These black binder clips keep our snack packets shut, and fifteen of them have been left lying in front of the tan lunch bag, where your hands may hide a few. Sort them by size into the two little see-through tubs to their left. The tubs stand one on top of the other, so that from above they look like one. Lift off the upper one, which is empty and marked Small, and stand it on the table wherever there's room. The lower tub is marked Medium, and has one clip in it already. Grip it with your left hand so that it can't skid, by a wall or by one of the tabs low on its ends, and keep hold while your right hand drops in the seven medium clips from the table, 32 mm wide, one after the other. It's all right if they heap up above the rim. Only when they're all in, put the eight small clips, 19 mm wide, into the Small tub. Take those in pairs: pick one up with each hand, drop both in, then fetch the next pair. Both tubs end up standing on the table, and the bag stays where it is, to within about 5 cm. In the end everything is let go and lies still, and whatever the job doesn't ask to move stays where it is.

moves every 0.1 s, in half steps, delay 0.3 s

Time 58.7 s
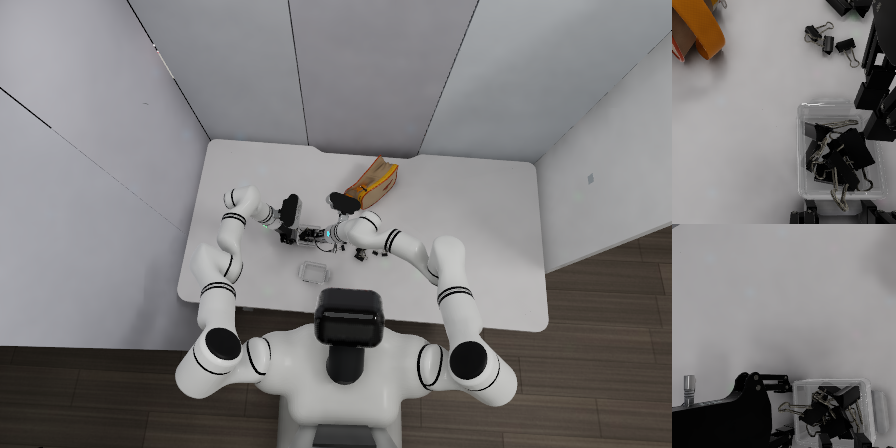C571 R480806340455588516587547486024e560716297 L466818347533594498487503401039e434721299

hold
R525490486497508492520
R550482472495514480520
R547488487499508482513
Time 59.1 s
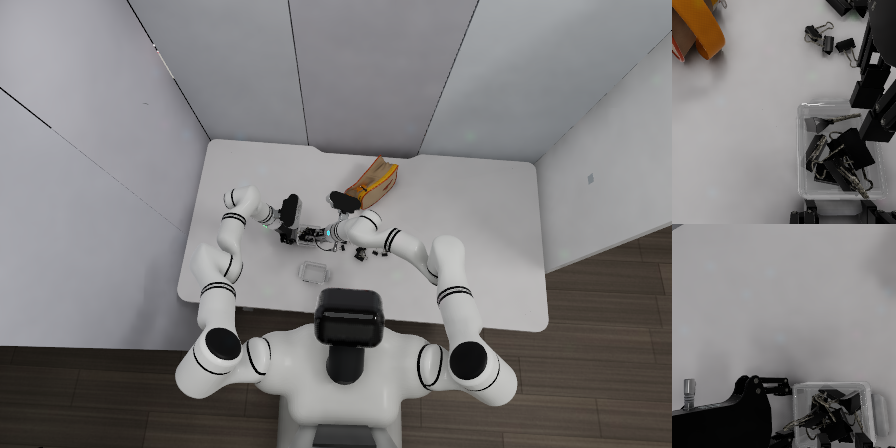C571 R480806341455588517587547486025e560715298 L466818347533594498487503401039e434721299

R549496488501508482500
R560502474496514476500
R551502478497510480500
R549500480497512480500
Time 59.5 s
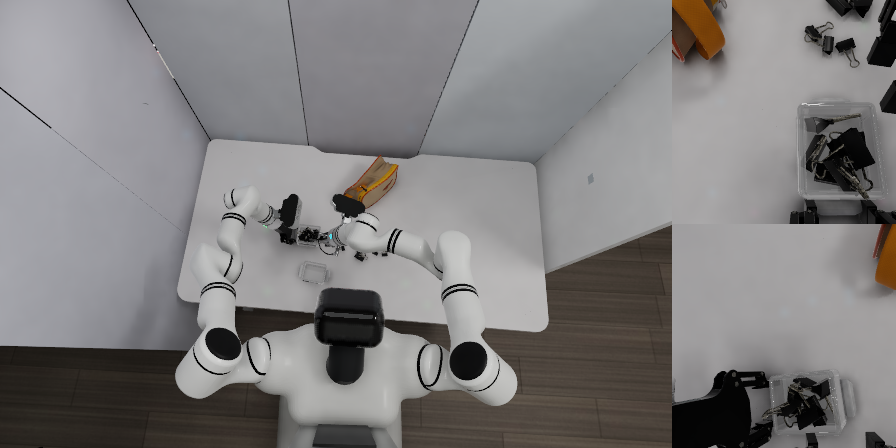C571 R487803336465592517590538478044e563712300 L466818347533594498487503401039e434721299

R560504472494516476500
R545502481497510482500
R541502485497508484500
R545502481497510482500
